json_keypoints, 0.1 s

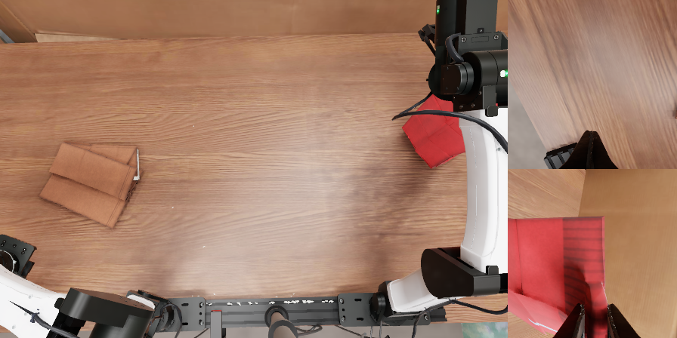R 372 -359 402, 42 -73 -54, 17 -52 84, 12. L 96 488 170, 6 16 -99, 93 -37 0, 0. Camera 35 36 906, 33 0 -94, -2 -100 0
{"right": {"points": [321.1, -271.6, 466.3, 369.0, -350.7, 388.3, 374.5, -367.1, 414.8]}, "left": {"points": [89.0, 469.7, 288.4, 105.1, 484.8, 170.0, 86.6, 492.2, 170.1]}}

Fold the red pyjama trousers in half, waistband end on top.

{"right": {"points": [318.0, -235.1, 439.1, 365.7, -310.3, 358.1, 368.2, -322.7, 373.6]}, "left": {"points": [88.8, 469.6, 288.3, 105.1, 484.6, 170.0, 86.5, 492.0, 170.0]}}
